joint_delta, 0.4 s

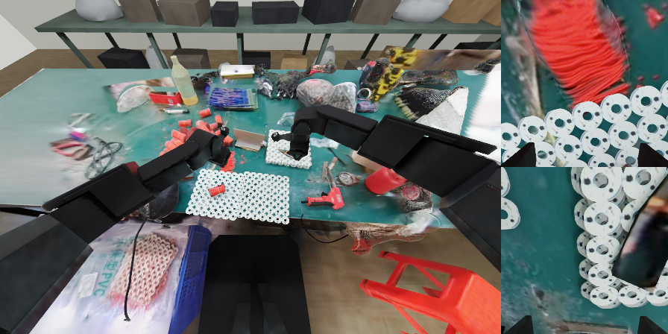R joints -55 28 74 -71 -55 34 88, 572 -179 113, -5 -17 -98, 97 -24 -1, 57. L joints 34 -31 -59 96 41 27 -79, 539 151 105, 22 -5 -97, -41 -91 -5, 58. Torso joints 40. Base. Camera 220 23 598, 50 0 -86, 0 -100 0

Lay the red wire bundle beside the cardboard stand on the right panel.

R477506542496473480469501 L523585520412471705538501 B500500500
